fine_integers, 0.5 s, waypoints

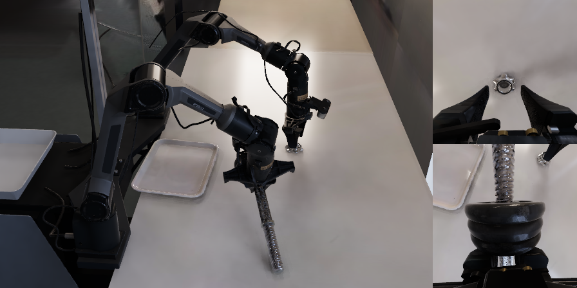R 340 -137 85, -1 45 -89, 97 21 9, 22. L 448 159 43, 5 -1 -100, -30 -95 0, 63. Camera 327 -1155 841, -7 84 -53, 100 8 0
33950,-13691,8482,-17319,-22017,-5079,2218,44779,15875,4304,30971,-4771,756,6294

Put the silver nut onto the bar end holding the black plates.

34220,-13487,9151,-17332,-21876,-5373,0,44738,16025,2076,31094,-4789,-326,6192
